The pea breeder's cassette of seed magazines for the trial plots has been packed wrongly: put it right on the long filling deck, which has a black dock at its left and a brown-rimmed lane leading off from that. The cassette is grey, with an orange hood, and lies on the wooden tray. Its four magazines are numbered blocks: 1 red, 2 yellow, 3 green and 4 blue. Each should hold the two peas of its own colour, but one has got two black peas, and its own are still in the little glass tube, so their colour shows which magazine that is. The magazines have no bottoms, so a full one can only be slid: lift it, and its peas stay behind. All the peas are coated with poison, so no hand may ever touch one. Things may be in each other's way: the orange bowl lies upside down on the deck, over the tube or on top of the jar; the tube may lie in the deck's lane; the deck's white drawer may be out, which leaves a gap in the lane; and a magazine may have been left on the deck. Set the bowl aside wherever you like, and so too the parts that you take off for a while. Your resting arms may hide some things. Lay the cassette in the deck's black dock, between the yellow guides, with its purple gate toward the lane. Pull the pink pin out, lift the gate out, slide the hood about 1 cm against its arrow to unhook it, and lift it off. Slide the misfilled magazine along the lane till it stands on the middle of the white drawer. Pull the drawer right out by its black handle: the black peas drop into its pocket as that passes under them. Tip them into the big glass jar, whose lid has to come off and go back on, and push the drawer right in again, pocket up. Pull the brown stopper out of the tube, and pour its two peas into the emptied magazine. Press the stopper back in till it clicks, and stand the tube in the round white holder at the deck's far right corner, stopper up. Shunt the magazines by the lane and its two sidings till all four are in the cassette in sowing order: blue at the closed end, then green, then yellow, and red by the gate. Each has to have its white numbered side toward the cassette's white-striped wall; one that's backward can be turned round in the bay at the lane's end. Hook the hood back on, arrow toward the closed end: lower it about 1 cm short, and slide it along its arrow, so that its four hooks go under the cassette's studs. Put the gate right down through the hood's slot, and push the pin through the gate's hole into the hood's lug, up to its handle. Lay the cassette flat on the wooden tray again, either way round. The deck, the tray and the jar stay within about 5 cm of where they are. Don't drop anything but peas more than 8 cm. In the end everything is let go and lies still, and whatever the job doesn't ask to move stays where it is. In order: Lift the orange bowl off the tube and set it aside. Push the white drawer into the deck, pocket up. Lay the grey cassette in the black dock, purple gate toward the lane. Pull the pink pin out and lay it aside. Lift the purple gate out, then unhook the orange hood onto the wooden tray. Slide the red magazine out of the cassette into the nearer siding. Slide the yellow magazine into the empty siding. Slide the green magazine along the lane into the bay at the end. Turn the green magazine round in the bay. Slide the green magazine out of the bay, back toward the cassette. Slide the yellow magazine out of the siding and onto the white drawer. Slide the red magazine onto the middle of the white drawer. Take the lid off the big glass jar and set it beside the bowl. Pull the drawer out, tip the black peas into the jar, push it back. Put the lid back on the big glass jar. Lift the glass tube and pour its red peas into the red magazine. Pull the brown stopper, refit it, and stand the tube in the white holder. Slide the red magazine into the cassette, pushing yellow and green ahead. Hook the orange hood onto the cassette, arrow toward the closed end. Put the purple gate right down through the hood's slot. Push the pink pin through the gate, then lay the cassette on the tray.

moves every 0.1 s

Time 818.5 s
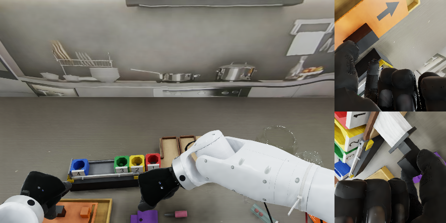C543 R489660337503599516599495509012e579587288 L428652327501600506495494600033e375579240

R499500508
R499500507
R500499507
R500499508
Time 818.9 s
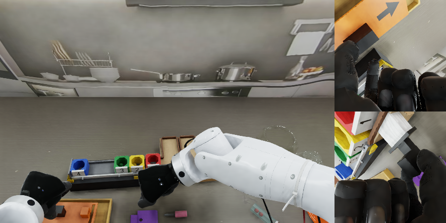C543 R489660339503599515599495510012e577587289 L428652327501600506495494600033e375579240

R500500508
R499500507
R499500508
R500500500
